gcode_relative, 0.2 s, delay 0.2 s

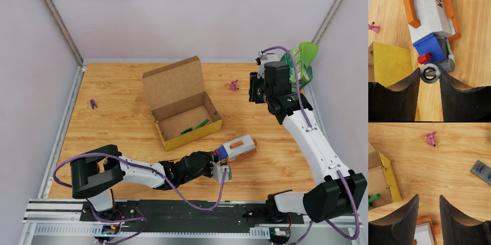R 376 -227 250, 81 9 -58, 10 -99 0, 32. L 192 -86 82, 49 -76 -42, -75 -12 -65, 26. Camera -162 10 956, 50 2 -87, 1 -100 -1

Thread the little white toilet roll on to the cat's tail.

T1 G91 G1 X0.0 Y0.0 Z0.0 A0.0 B0.0 C0.0 S32.3
T2 G91 G1 X0.0 Y0.0 Z0.0 A-0.1 B0.1 C0.2 S0.0
